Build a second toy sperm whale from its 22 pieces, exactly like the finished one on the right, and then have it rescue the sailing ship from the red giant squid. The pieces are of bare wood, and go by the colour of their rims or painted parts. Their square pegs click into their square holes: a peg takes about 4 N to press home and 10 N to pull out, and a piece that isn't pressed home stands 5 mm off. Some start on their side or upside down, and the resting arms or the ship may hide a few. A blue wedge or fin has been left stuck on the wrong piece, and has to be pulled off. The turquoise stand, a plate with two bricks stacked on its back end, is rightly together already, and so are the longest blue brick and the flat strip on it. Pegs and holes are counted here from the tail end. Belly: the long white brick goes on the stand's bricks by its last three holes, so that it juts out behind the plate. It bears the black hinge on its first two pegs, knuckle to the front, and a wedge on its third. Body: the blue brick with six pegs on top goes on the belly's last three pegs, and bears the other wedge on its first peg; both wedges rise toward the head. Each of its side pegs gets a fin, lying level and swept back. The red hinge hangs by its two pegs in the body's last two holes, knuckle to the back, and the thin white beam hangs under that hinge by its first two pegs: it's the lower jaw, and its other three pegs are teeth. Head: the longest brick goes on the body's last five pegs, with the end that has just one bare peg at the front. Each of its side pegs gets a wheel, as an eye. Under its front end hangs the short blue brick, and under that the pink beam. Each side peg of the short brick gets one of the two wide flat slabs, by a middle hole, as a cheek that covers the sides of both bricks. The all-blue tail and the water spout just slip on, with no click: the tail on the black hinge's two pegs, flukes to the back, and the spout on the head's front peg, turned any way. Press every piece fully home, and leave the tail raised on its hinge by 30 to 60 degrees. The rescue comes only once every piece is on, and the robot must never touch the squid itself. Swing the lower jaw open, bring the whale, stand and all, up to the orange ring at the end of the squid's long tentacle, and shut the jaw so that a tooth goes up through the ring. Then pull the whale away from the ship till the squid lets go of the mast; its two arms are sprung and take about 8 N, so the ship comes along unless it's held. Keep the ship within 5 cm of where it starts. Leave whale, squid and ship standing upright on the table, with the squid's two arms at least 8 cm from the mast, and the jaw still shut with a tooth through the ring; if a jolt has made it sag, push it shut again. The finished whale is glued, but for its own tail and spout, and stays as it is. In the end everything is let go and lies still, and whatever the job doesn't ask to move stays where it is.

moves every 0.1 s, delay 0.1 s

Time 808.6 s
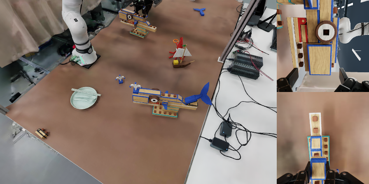C555 R510677573483598509447498415031e425565511 L474688620433501426500400499084e553573686

R504516508
R503515509
R502516509
R502516509
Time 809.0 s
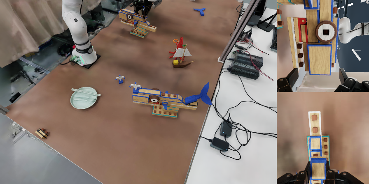C555 R509679574483598509448498415031e425565511 L474688620433501426500400499084e553573686

R503514509
R505512508
R506510508
R506509508
